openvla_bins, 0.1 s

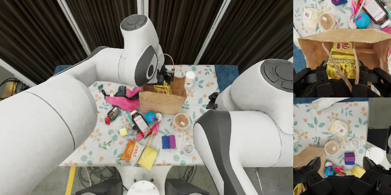R 225 80 551, 3 36 93, 0 93 -36, 85. L 62 -66 678, 29 37 89, -95 -4 32, 48. Camera 872, -2 -38 -92

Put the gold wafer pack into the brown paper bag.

128 128 128 128 128 128 255 130 132 138 128 130 127 144
